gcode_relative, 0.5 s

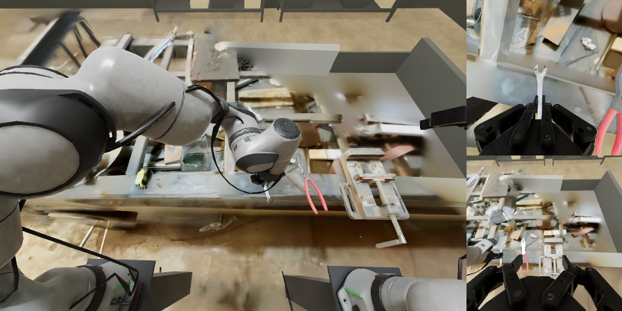R 349 -455 390, 48 -2 -88, 0 -100 2, 88. L 357 -110 15, 0 2 -100, 25 -97 -2, 12. Camera 66 2 715, 51 2 -86, 2 -100 -1

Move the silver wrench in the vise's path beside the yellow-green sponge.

T2 G91 G1 X0.2 Y0.5 Z5.2 A-0.2 B-0.2 C0.1 S0.5
